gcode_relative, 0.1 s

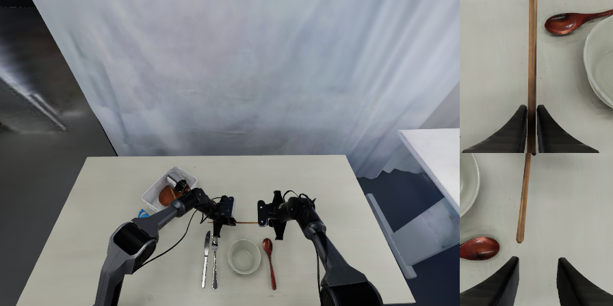R 311 -216 159, 30 21 -93, 95 -6 29, 30. L 331 -84 76, -7 -66 -75, -98 19 -8, 6. Camera -68 -34 955, 66 -4 -75, -3 -100 3

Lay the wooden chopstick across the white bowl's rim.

T1 G91 G1 X0.0 Y0.0 Z0.0 A0.0 B0.0 C0.0 S29.8
T2 G91 G1 X-10.8 Y-1.6 Z2.0 A1.6 B0.0 C-0.5 S0.0
